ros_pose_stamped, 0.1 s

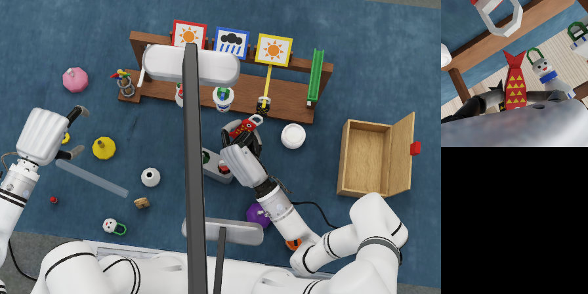R 365 -19 174, 91 2 -42, 21 84 50, 29, tips -2 93 126, -16 118 151, -14 79 81, -30 80 71, -46 83 61. L 298 327 240, 33 -59 -73, 87 -11 48, 62, tips 3 79 136, 19 135 150, 18 80 81, 34 81 71, 54 79 71. Camera -4 -1 1354, 26 3 -97, 11 -99 0
right_pose: {position: {x: 0.3645, y: -0.0194, z: 0.1745}, orientation: {x: 0.230, y: 0.811, z: 0.159, w: 0.514}}
right_gripper: {position: 0.0289}
right_thumb: {thumb_x: -0.0015, thumb_y: 0.0932, thumb_z: 0.1260}
right_index: {index_x: -0.0161, index_y: 0.1184, index_z: 0.1510}
right_middle: {middle_x: -0.0139, middle_y: 0.0792, middle_z: 0.0809}
right_ring: {ring_x: -0.0304, ring_y: 0.0798, ring_z: 0.0707}
right_little: {little_x: -0.0459, little_y: 0.0830, little_z: 0.0612}
left_pose: {position: {x: 0.2976, y: 0.3271, z: 0.2397}, orientation: {x: 0.744, y: 0.559, z: -0.049, w: 0.362}}
left_gripper: {position: 0.0623}
left_thumb: {thumb_x: 0.0029, thumb_y: 0.0787, thumb_z: 0.1362}
left_index: {index_x: 0.0187, index_y: 0.1353, index_z: 0.1502}
left_middle: {middle_x: 0.0179, middle_y: 0.0798, middle_z: 0.0815}
left_ring: {ring_x: 0.0335, ring_y: 0.0808, ring_z: 0.0706}
left_little: {little_x: 0.0544, little_y: 0.0791, little_z: 0.0708}

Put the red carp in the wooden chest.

right_pose: {position: {x: 0.3661, y: -0.0458, z: 0.1668}, orientation: {x: 0.277, y: 0.810, z: 0.161, w: 0.491}}
right_gripper: {position: 0.0000}
right_index: {index_x: -0.0161, index_y: 0.1183, index_z: 0.1510}
left_pose: {position: {x: 0.2978, y: 0.3268, z: 0.2398}, orientation: {x: 0.744, y: 0.559, z: -0.049, w: 0.362}}
left_gripper: {position: 0.0606}
left_thumb: {thumb_x: 0.0029, thumb_y: 0.0786, thumb_z: 0.1362}
left_index: {index_x: 0.0186, index_y: 0.1358, index_z: 0.1502}
